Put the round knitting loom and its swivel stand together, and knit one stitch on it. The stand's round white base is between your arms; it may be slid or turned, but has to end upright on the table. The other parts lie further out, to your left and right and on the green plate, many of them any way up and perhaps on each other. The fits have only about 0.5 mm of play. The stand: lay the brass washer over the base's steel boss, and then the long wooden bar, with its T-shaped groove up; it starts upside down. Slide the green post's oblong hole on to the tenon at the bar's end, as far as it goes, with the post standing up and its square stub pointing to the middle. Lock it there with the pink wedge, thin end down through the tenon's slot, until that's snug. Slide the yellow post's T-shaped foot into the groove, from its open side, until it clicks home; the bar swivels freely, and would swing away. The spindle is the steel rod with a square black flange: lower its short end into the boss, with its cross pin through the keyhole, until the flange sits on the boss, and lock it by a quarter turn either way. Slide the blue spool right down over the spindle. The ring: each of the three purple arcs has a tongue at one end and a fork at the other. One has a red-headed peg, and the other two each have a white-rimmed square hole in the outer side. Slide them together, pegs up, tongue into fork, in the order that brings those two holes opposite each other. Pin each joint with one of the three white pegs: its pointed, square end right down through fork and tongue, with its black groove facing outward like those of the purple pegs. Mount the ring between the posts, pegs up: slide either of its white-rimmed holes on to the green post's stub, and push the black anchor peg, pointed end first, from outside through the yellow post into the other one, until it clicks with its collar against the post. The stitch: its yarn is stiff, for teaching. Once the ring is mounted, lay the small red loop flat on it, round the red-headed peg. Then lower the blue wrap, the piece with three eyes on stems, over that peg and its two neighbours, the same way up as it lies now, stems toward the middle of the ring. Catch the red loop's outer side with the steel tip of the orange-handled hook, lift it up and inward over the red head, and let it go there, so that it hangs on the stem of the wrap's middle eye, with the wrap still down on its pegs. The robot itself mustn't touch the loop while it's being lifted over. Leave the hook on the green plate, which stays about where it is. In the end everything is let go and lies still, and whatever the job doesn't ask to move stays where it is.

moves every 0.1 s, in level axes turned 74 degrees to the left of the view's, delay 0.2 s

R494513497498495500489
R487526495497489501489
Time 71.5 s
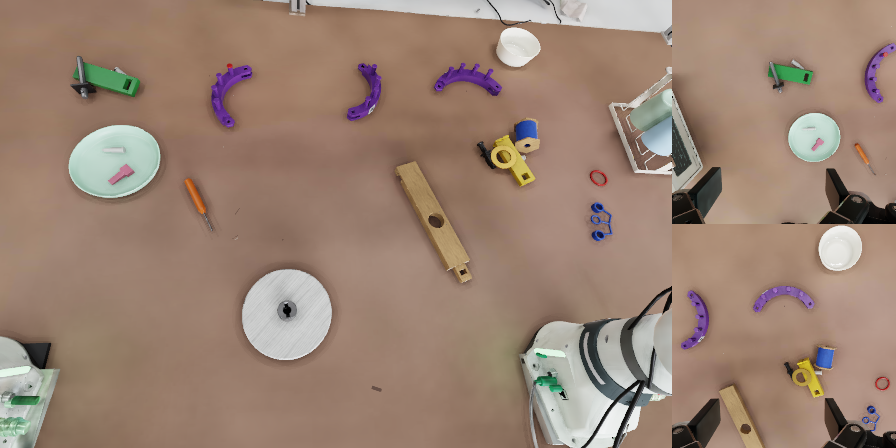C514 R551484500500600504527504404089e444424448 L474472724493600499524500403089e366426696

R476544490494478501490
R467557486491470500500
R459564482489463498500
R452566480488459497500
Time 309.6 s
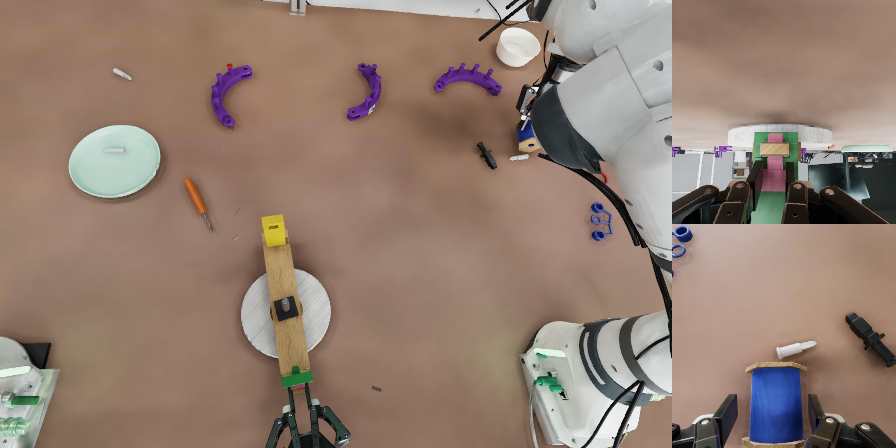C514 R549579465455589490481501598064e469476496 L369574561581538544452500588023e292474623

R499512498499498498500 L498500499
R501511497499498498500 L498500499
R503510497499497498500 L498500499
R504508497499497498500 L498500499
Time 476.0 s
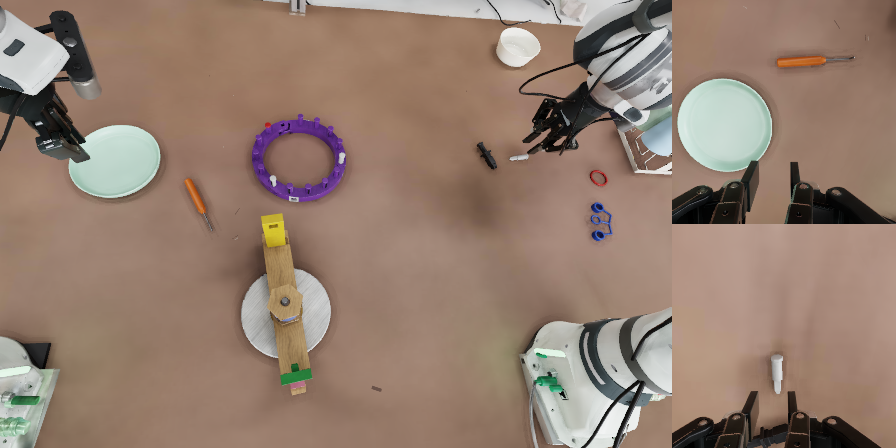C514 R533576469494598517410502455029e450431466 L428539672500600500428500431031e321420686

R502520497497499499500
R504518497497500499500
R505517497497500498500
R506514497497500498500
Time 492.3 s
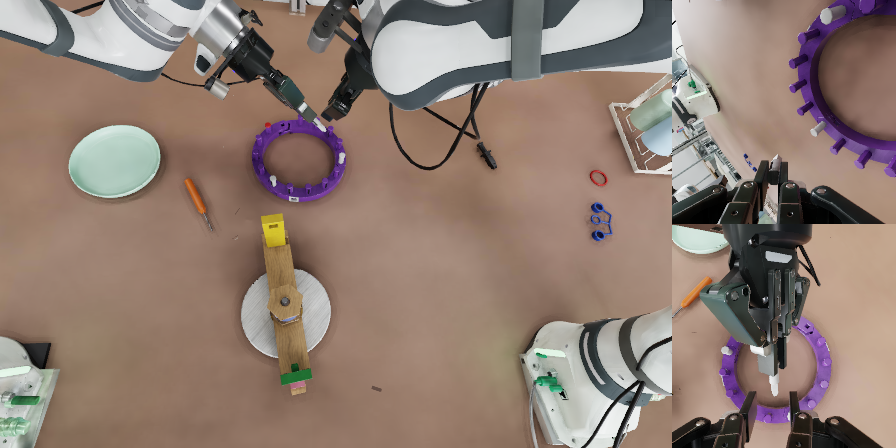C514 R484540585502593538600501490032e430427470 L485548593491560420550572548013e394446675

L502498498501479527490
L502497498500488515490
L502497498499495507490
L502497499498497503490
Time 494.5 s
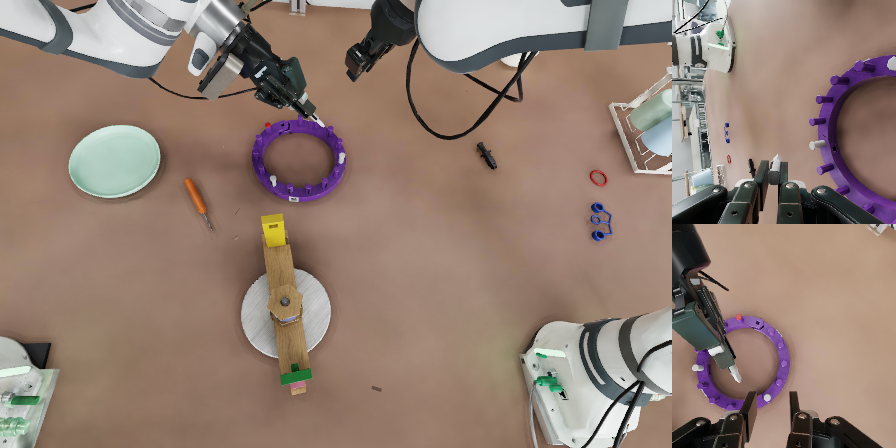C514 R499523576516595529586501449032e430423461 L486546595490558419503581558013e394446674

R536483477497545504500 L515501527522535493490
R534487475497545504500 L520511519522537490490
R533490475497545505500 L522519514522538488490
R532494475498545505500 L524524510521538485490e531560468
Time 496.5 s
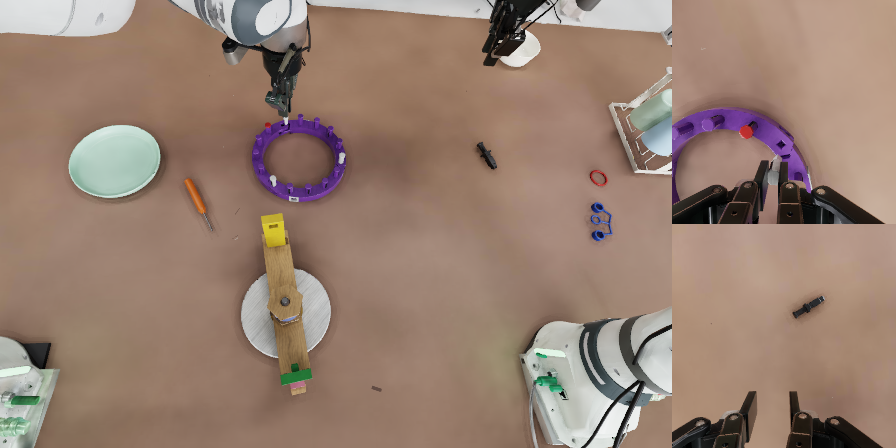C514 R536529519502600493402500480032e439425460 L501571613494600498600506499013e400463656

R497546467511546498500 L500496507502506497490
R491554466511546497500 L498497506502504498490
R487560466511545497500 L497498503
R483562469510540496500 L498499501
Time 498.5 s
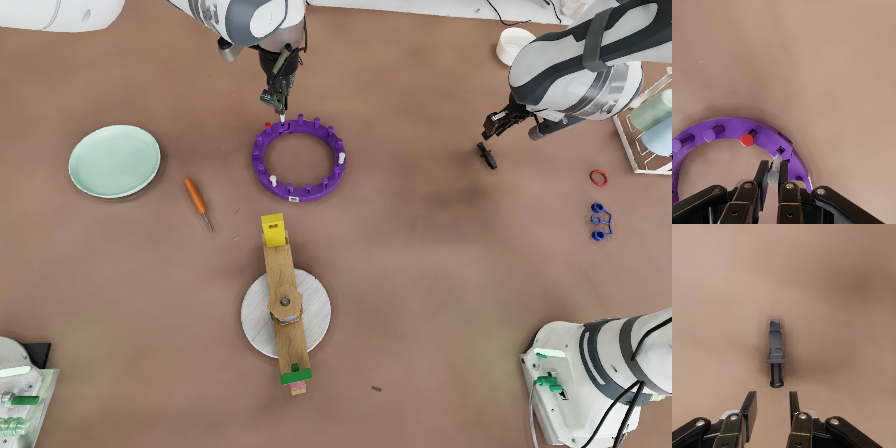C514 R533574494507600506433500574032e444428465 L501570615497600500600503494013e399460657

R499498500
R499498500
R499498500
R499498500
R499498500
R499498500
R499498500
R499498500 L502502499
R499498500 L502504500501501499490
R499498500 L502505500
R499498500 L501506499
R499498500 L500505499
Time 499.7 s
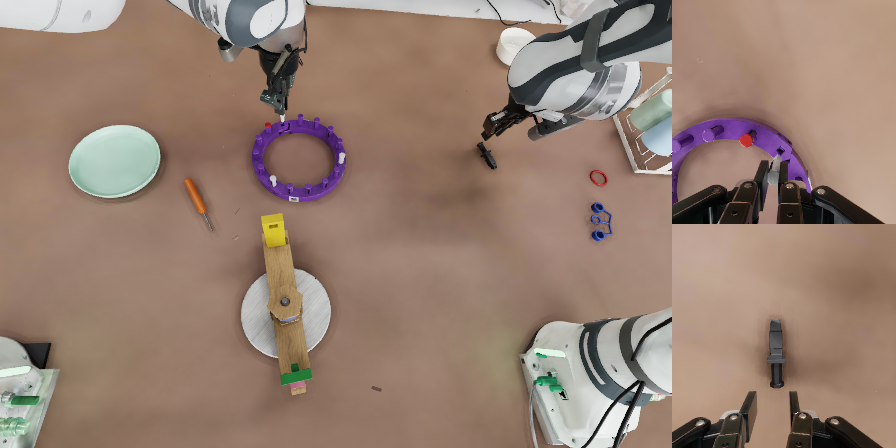C514 R533574494508600506433501574032e445429465 L501570615498600500600502493013e399460657

L500505499
L500504499
R498500500 L500504499
R498501500 L500504499
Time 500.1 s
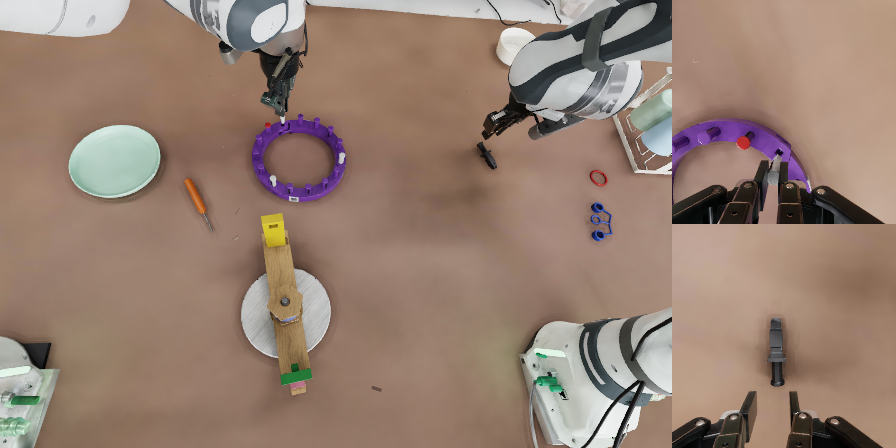C514 R533574494508599506433500574032e445428465 L501572615498600501600502493013e399461657

R497501500 L500504499
R497501500 L500504499
R497501500 L500504499
R497501500 L500504499
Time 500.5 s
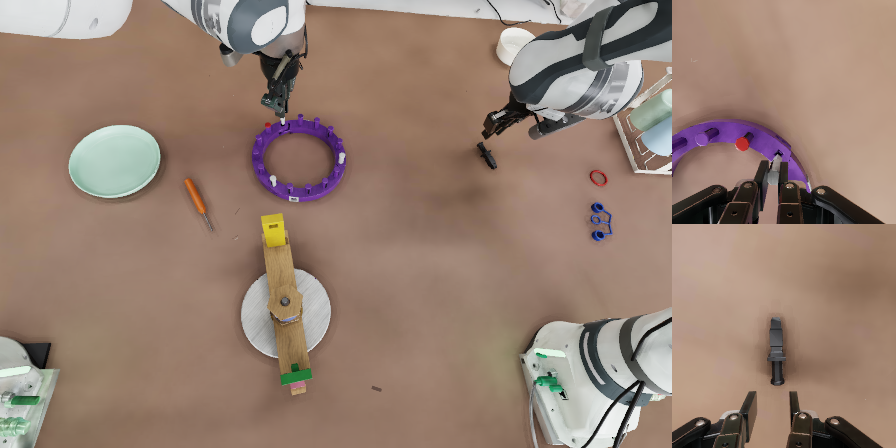C514 R533573494508599507433500574032e444428465 L501573615498600501600502493013e399461657

R497501500 L500504499
R498501500 L500504499
L500504499
L500503499
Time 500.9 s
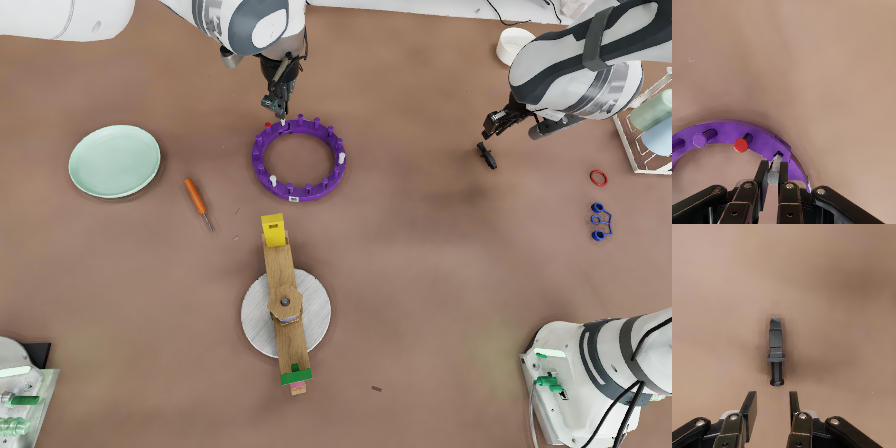C514 R533574494508599506433500574032e444428465 L501574615498600501600502493013e399462656

hold
hold
hold
hold
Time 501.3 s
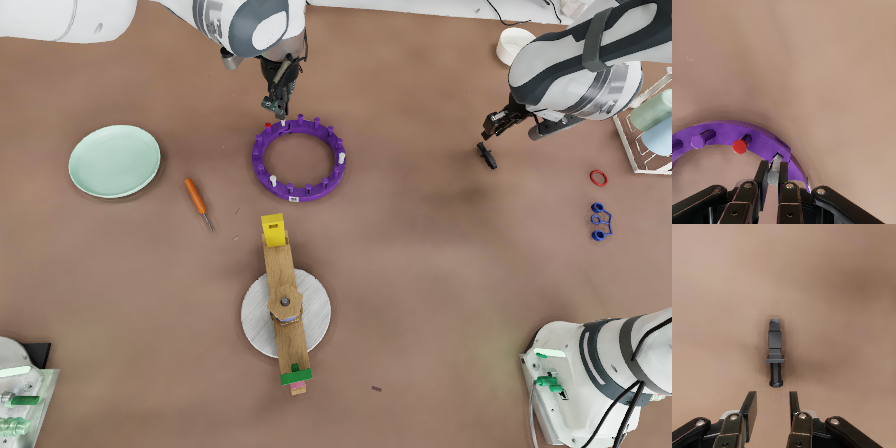C514 R532574494507600506433500574032e444428465 L501575615498600501600502493013e400462656

hold
L499500498
L499500497
L499500497500501500490
L499500497
L500500498
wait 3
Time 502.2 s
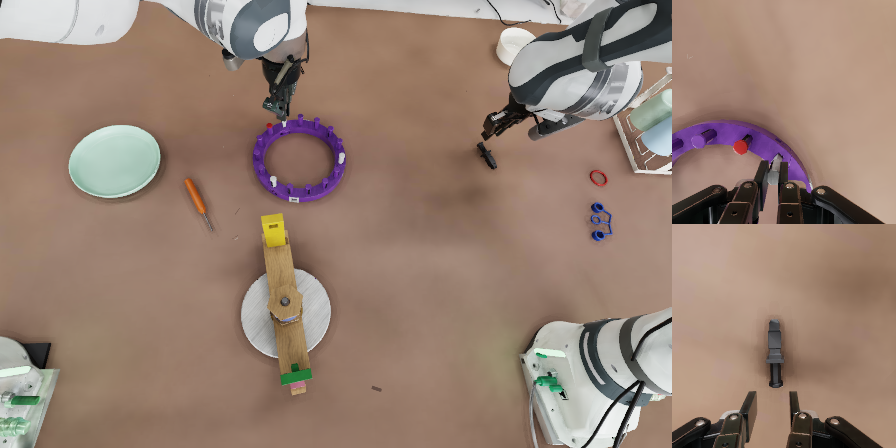C514 R532574494507600506433500574032e444428465 L501575614498600501600502492013e399462656

hold
L500501500500503500490
L500502501500504500490
L500503501500504500490
L500504501
L500505501
L500505501
L500505501
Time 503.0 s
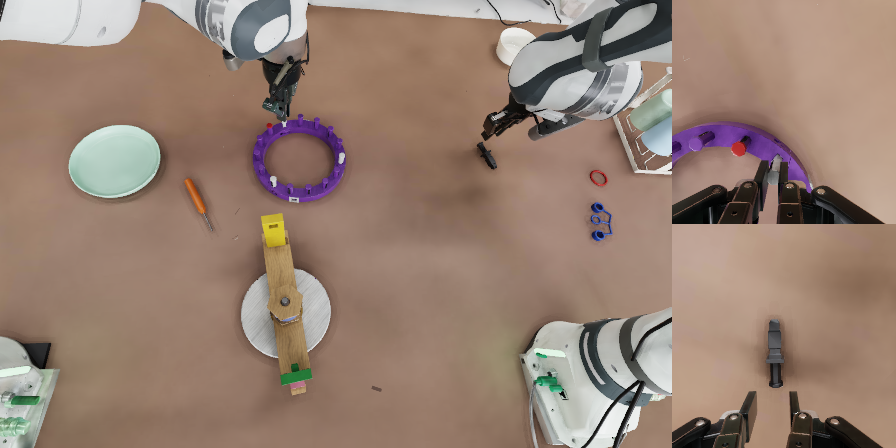C514 R532574494507600506433500574032e444428465 L501575614498600501599502490013e400463656

L500504501
L500504501
L500504501
L500504501
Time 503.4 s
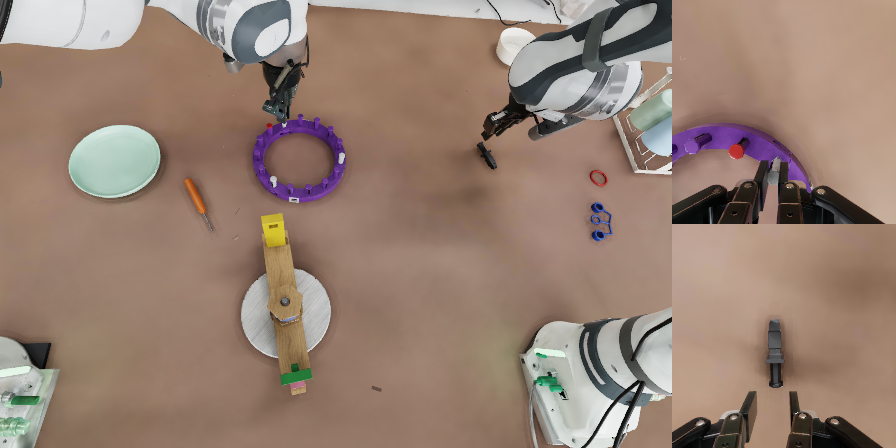C514 R532574494507600506433500574032e444428465 L501577614498600501599502490013e400463656

L500504501
L500504501
L500504501
L500503501
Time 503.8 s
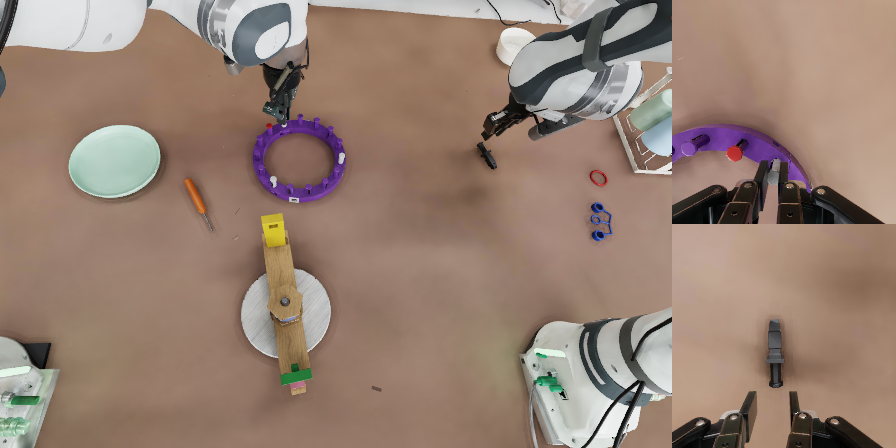C514 R532574494507600506433500574032e444428465 L501578614498600501599502490013e400464656

L500503501
L500503501
L500503501
L500503501
L500503501
L500503501
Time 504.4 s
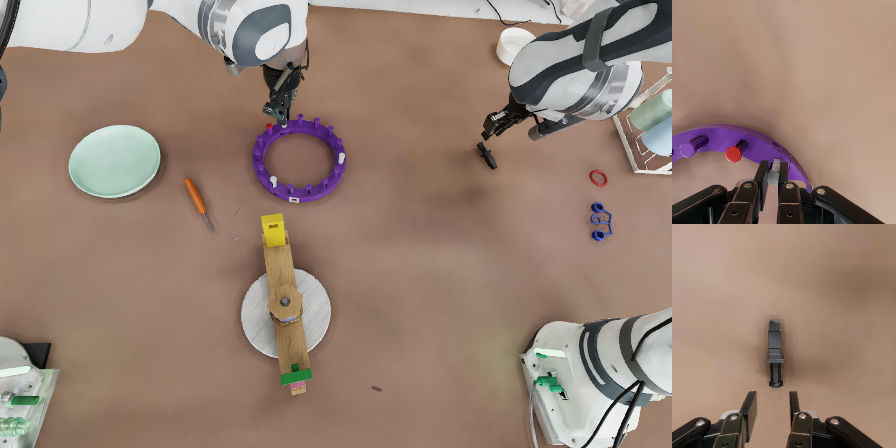C514 R532574494507600506433500574032e444428465 L501578614498600501599502489013e400464656

L500503501
L500503501
L500503501
L500503501
L500503501
L500503501
L500503501500500500516
L500503501500500500516
L500503501500500500516
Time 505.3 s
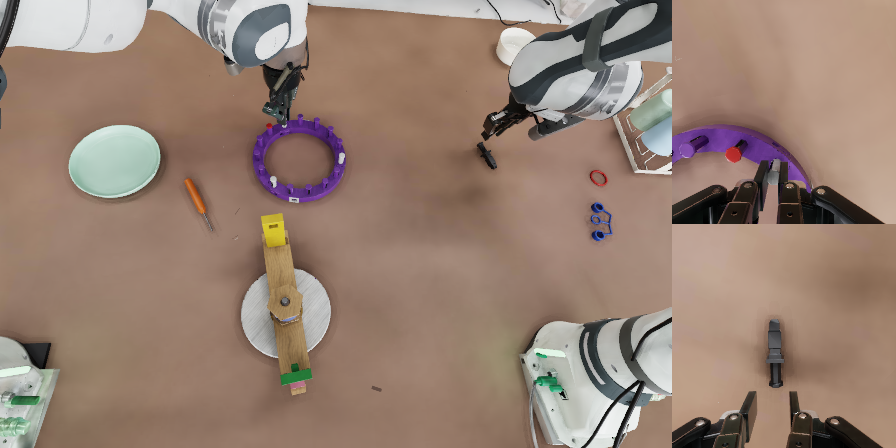C514 R532574494507600506433500574032e444428465 L501578614498600501599502489013e400464656

L500501501500500500508
L500496500
L500492499
L500491499
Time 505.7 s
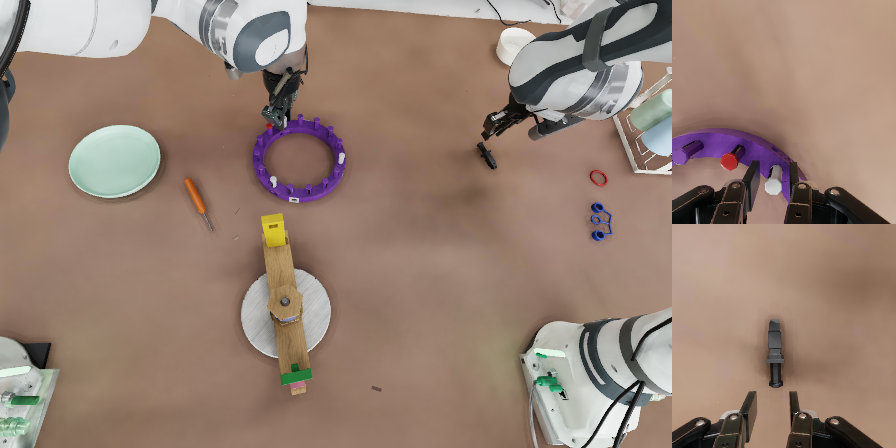C514 R532574494507600506433500574032e444428465 L501581614498600501599502489029e401465655

L499492500
L498494501
L496495501
L496496502
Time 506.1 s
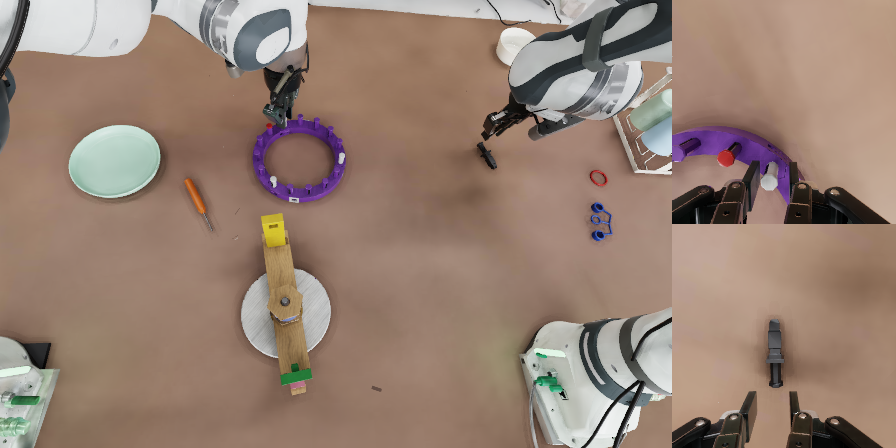C514 R532574494507600506433500574032e444428465 L502580614499600501599501489029e401465655

L495483502
L496470502
L496462501500508501500
L497459501500516500500
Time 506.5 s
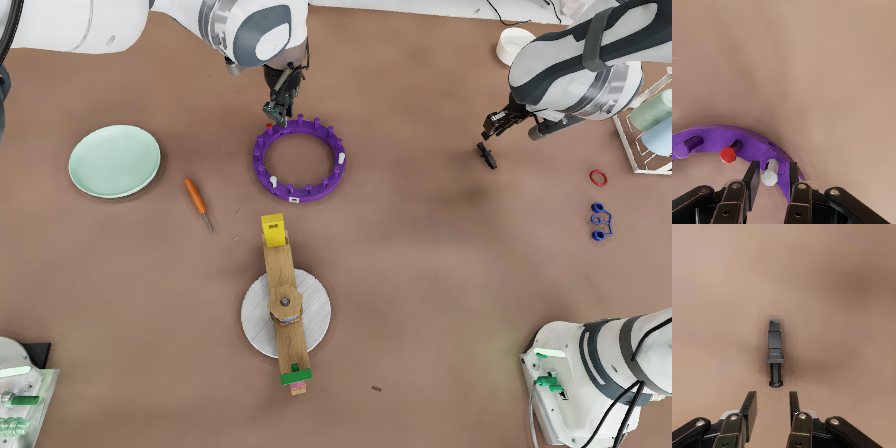C514 R532574494507600506433500574032e444428465 L502578614499600501599501489029e400464656

L497467501500527500500
L497477501500534500500
L496487501500538500500
L495493501500539500500
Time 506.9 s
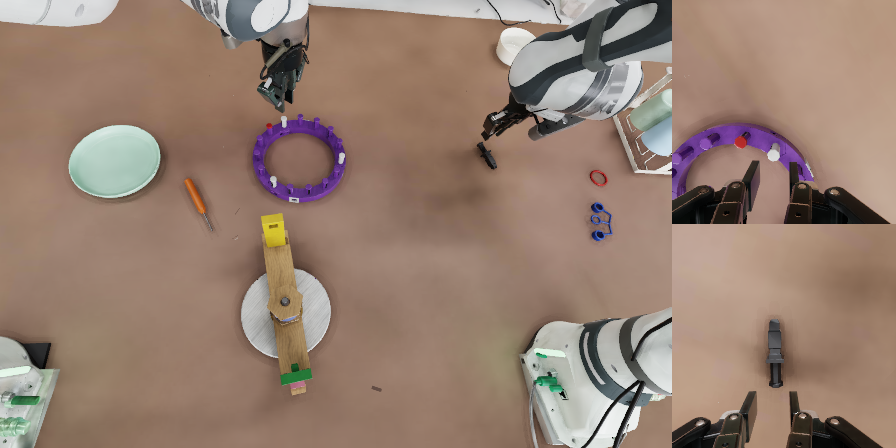C514 R532574494507600506433500574032e444428465 L502567614499600501597501475029e398459657

L495497501500536500500
L494500501501533500500
L495511501501521500500
L495521501500512501500
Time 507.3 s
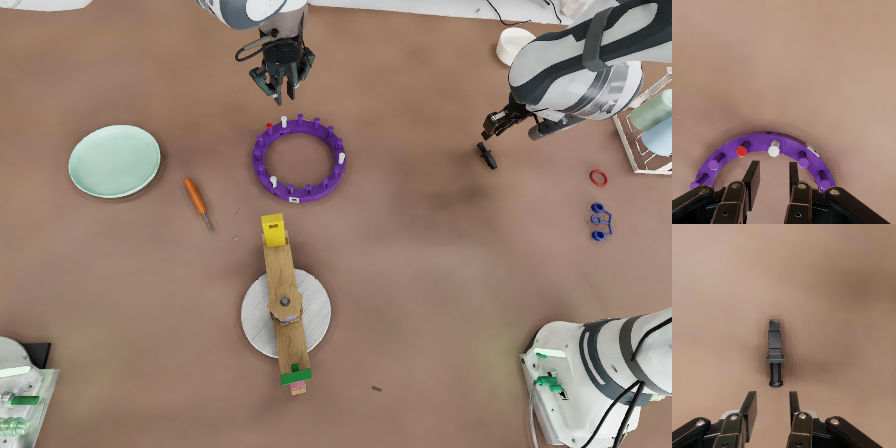C514 R532574494507600506433500574032e444428465 L503562613500600500576500435029e398457660

L496521501500505500500
L499517500
L502513499
L503510498
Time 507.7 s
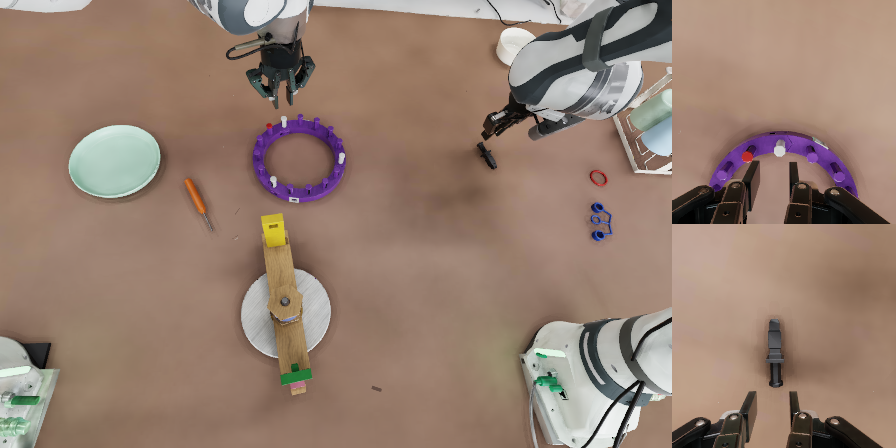C514 R532574494507600506433500574032e444428465 L501564614499600501567501425029e398457661

L504509498
L503508499
L502507499
L502504500
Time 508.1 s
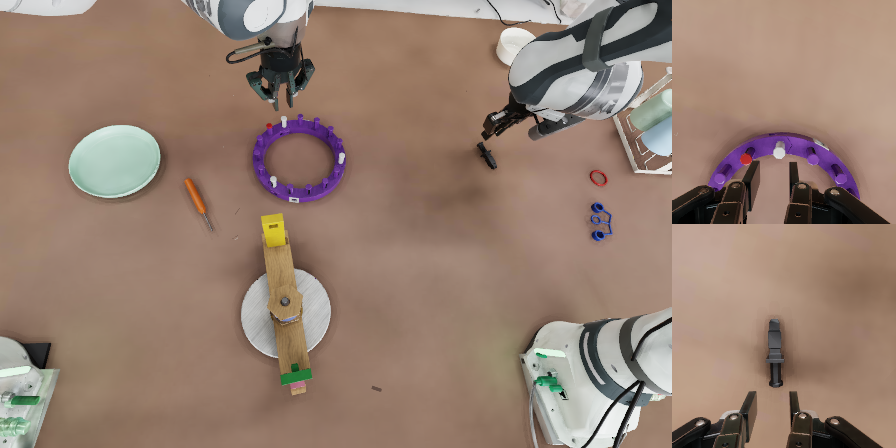C514 R532574494507600506433500574032e444428465 L501566614500600501566501425029e398457661

hold
hold
hold
hold
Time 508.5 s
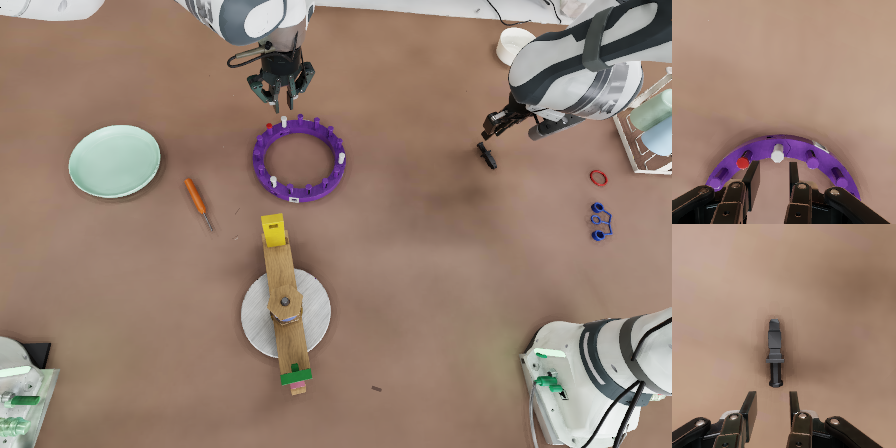C514 R532574494507600506433500574032e444428465 L501567614500600501566500425029e399458661

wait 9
L498507500
L498514500501501500500
L498519500
L499522500
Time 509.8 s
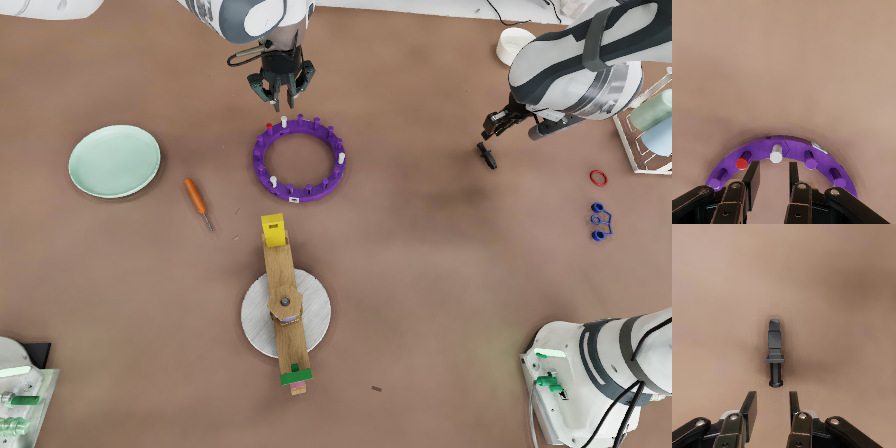C514 R532574494507600506433500574032e444428465 L502567614501600500566500425029e399458661

L500521499
L500518499500501499500
L501514499
L501512499
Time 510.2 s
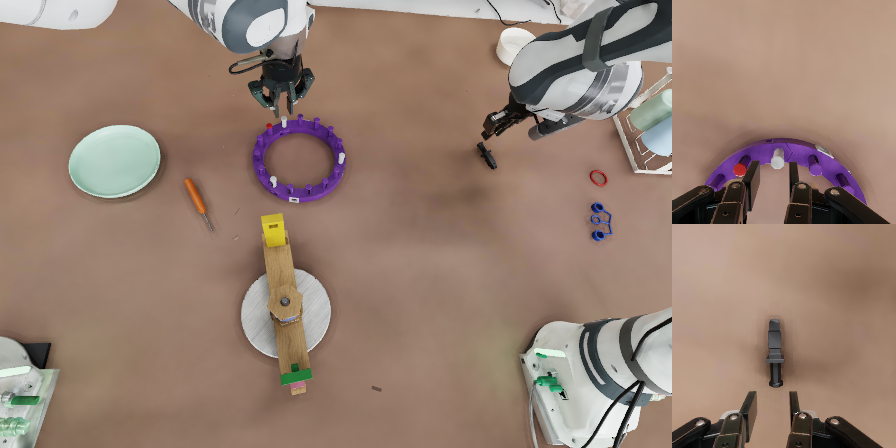C514 R532574494507600506433500574032e444428465 L501571614500600501566501425029e400460660

L500511499
L500512499
L500512499
L500512500
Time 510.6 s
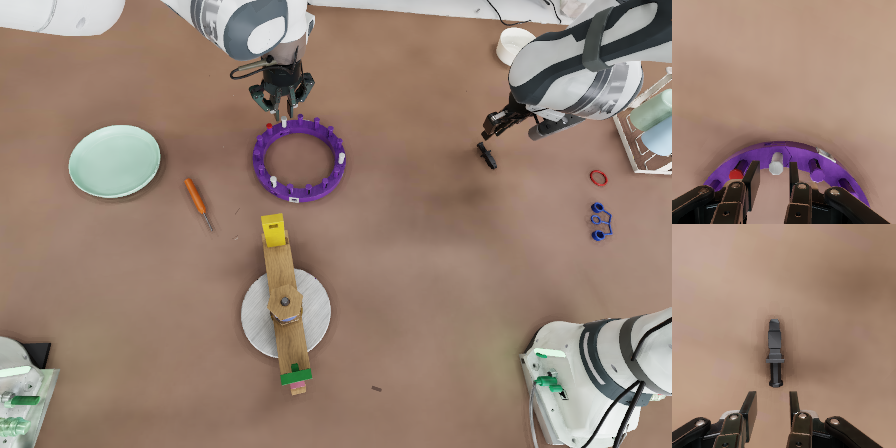C514 R532574494507600506433500574032e444428465 L501575614500600501565501424029e401461660

L500512500
L500511500
L500510500
L501510500
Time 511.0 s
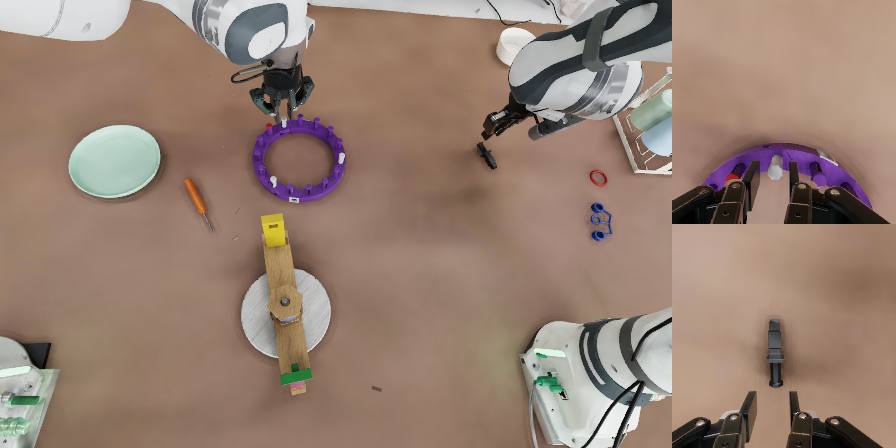C514 R532574494507600506433500574032e444428465 L501577614500600501565501424029e401462660

L501508500
L501507500
L501505500
L501505500
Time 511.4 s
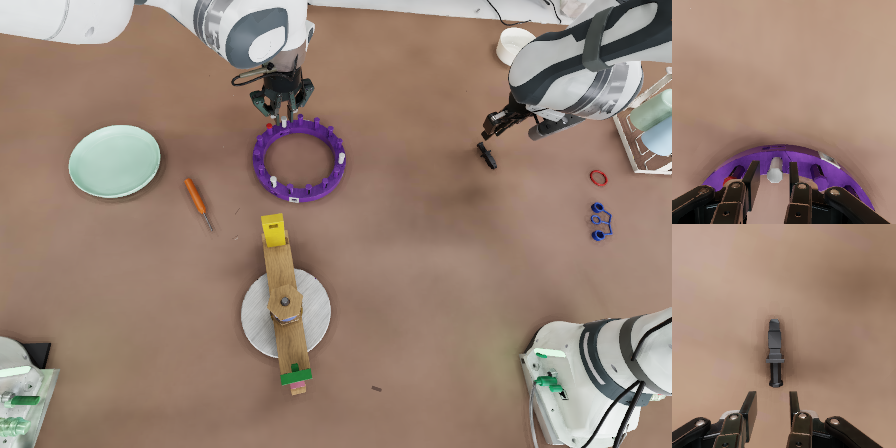C514 R532574494507600506433500574032e444428465 L501578614500600501565501424029e401463660

L500504500
L500503500
hold
hold
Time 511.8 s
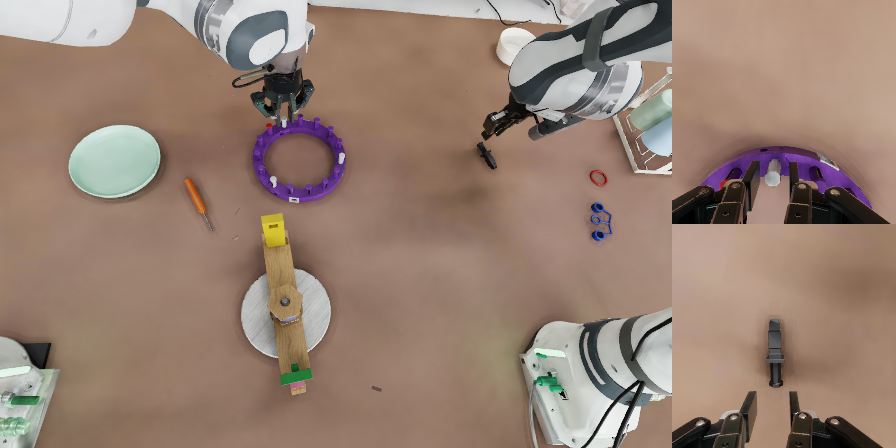C514 R532574494507600506433500574032e444428465 L501579614501600501565500424029e402463659

hold
hold
L499499501501500500471
L499499501501500500471
L499499501501500500472
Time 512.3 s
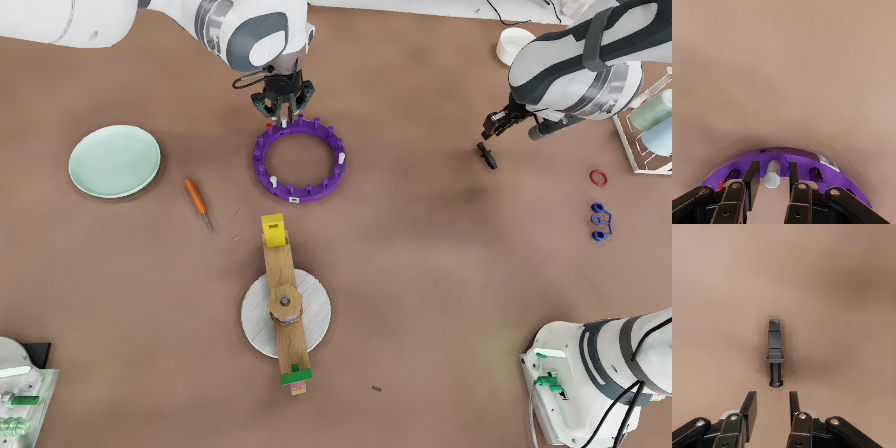C514 R532574494507600506433500574032e444428465 L501580614501600501565500424028e402464659

L499499500500500500486
L499499500500500500486
L499499501500500500486
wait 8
L499497500
L499495500
L499493500
L499491500
L499489500
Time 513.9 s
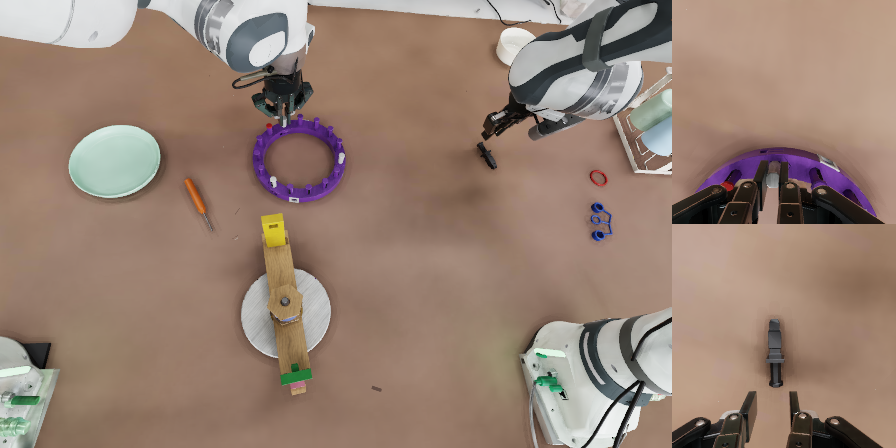C514 R532574494507600506433500574032e444428465 L501579614501600501565500424014e401463659

L498488499
L498485499
L498483499
L497481500
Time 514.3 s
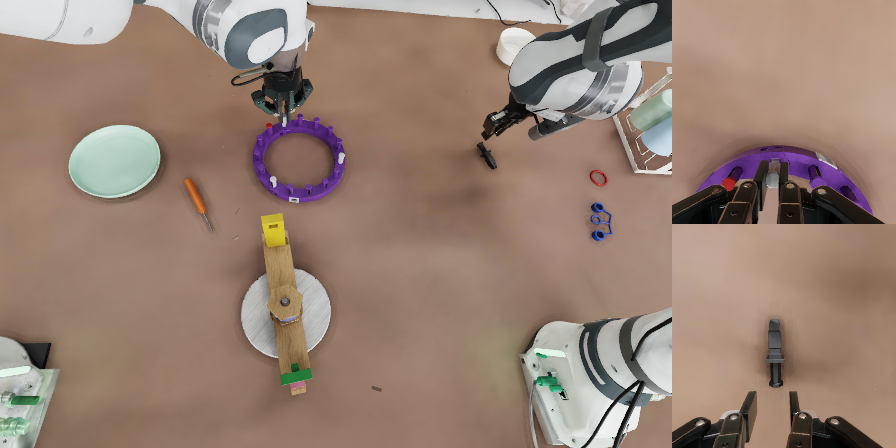C514 R532574494507600506433500574032e444428465 L502577614502600501565500424014e401462660

L497479500
L496484500
L496490500
L495495500
